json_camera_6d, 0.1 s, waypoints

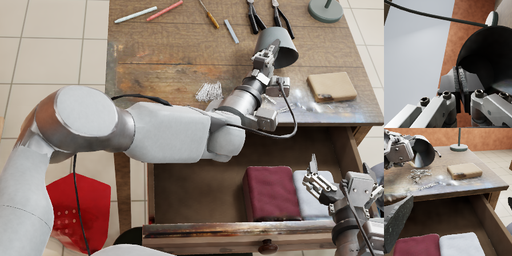R 288 61 894, 11 -64 76, 99 15 -2, 100. L 200 -200 1070, 45 -75 49, 15 61 78, 3. Camera 1005, 10 -57 -81
{"right": {"position": [0.288, 0.061, 0.894], "rotation": [0.106, -0.754, -0.649, 0.988, 0.152, -0.015], "gripper": 0.100}, "left": {"position": [0.200, -0.200, 1.070], "rotation": [0.881, 0.274, -0.386, 0.152, 0.608, 0.779], "gripper": 0.003}}

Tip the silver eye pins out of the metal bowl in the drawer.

{"right": {"position": [0.288, 0.061, 0.894], "rotation": [0.106, -0.754, -0.649, 0.988, 0.152, -0.015], "gripper": 0.100}, "left": {"position": [0.198, -0.224, 1.058], "rotation": [0.885, 0.296, -0.359, 0.143, 0.561, 0.816], "gripper": 0.000}}
